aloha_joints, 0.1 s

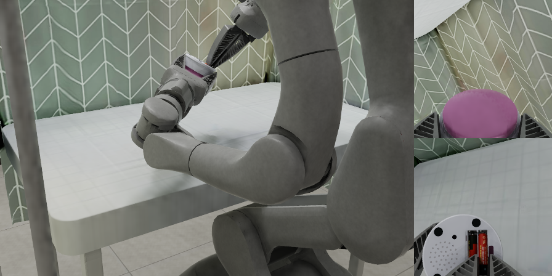R joints 87 6 -164 -140 -159 11 24, 459 10 195, 44 46 -77, 13 -88 -46, 8. L joints 95 2 -10 -110 -174 31 50, 468 51 182, 68 -72 12, 61 65 46, 80. Camera -476 648 427, 78 -52 -36, -55 -83 1
[1.665, 0.028, -0.171, -1.916, -3.033, 0.549, 0.870, 0.67, 1.525, 0.110, -2.870, -2.442, -2.775, 0.192, 0.414, 0.07]

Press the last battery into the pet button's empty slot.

[1.665, 0.028, -0.171, -1.916, -3.033, 0.549, 0.870, 0.33, 1.525, 0.111, -2.869, -2.441, -2.775, 0.196, 0.413, 0.18]
